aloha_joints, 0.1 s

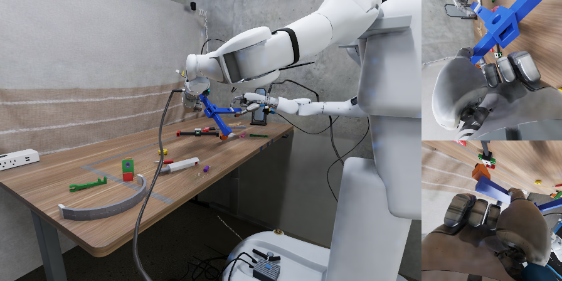R joints -82 -27 2 -119 -62 14 -12, 492 -146 161, 66 37 -65, -71 5 -70, 25, tips -48 -145 233, -46 -178 233, -20 -142 134, 1 -143 131, 21 -149 123. L joints 16 61 49 -112 -71 32 0, 564 31 237, -20 -96 -21, 69 1 -72, 16, tips -62 152 217, -63 179 218, -32 149 122, -11 151 120, 9 157 112. Camera -16 916 329, 50 -82 -27, -85 -52 0
[0.271, 1.072, 0.861, -1.956, -1.238, 0.564, 0.002, 0.17, -0.062, 0.152, 0.217, -0.063, 0.179, 0.218, -0.032, 0.149, 0.122, -0.011, 0.151, 0.120, 0.009, 0.157, 0.112, -1.437, -0.477, 0.040, -2.082, -1.080, 0.253, -0.201, 0.26, -0.048, -0.145, 0.233, -0.046, -0.178, 0.233, -0.020, -0.142, 0.134, 0.001, -0.143, 0.131, 0.021, -0.149, 0.123]

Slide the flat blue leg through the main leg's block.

[0.271, 1.072, 0.862, -1.956, -1.238, 0.564, 0.002, 0.00, -0.062, 0.152, 0.217, -0.063, 0.179, 0.218, -0.032, 0.149, 0.122, -0.011, 0.151, 0.120, 0.009, 0.157, 0.112, -1.432, -0.466, 0.022, -2.082, -1.099, 0.243, -0.209, 0.00, -0.048, -0.145, 0.233, -0.046, -0.177, 0.233, -0.020, -0.142, 0.134, 0.001, -0.143, 0.131, 0.021, -0.149, 0.123]
